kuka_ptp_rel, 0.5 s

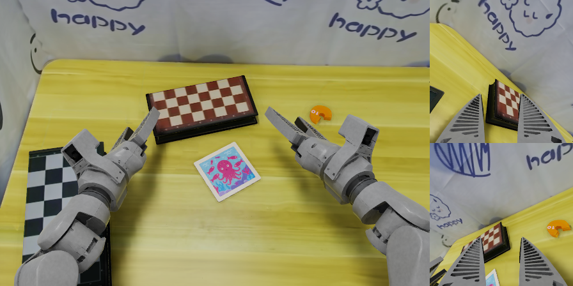R joints -89 4 16 -126 29 -56 18, 544 -150 108, 82 43 -37, 14 -79 -59, 78. L joints 99 -8 -4 -126 -43 33 10, 537 159 83, 90 -16 -39, 16 -72 67, 77. Camera 35 -16 861, 51 2 -86, 3 -100 0

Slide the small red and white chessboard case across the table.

R: PTP_REL {A1 9.27, A2 -0.80, A3 0.33, A4 15.41, A5 1.76, A6 1.29, A7 4.39}
R: GRIP(63.7)
L: PTP_REL {A1 -0.57, A2 2.66, A3 0.89, A4 1.10, A5 -2.90, A6 -1.59, A7 1.63}
L: GRIP(62.9)
